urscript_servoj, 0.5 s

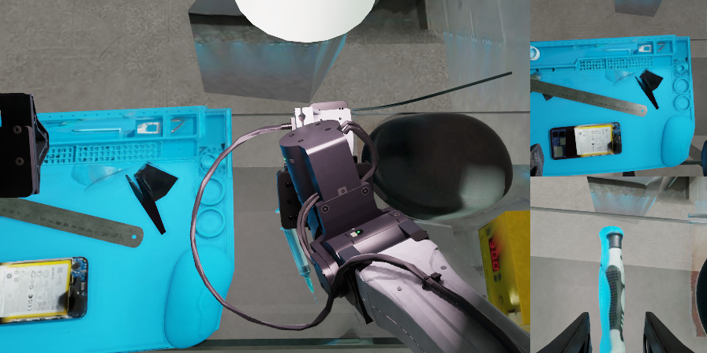R joints 24 87 39 -5 12 14, 343 -64 51, 62 6 -78, 10 -99 1, 35. L joints 12 78 99 -85 6 10, 277 221 302, 45 -1 -89, 0 -100 2, 98. Camera 101 -1 700, 34 0 -94, -1 -100 0
servoj([0.4178, 1.5181, 0.6880, -0.0882, 0.2011, 0.2434]) # right
rq_move(165) # right
servoj([0.2173, 1.3594, 1.7225, -1.4751, 0.1108, 0.1788]) # left
rq_move(0) # left

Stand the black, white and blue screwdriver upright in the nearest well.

servoj([0.4081, 1.6320, 0.7022, 0.0277, 0.1867, 0.2287]) # right
rq_move(166) # right
